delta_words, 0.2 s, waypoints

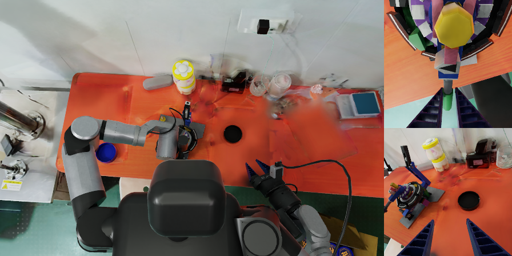R 242 1030 188, -43 39 81, 90 29 33, 50. L -94 1128 226, -2 100 3, 90 3 -44, 20. Camera 1244, 0 95 31, 100 0 0

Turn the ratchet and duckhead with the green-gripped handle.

R right 0 tipaway 0 open 1 L right 18 down 1 near 8 tipnear 1 ccw 9 tipright 2 close 1
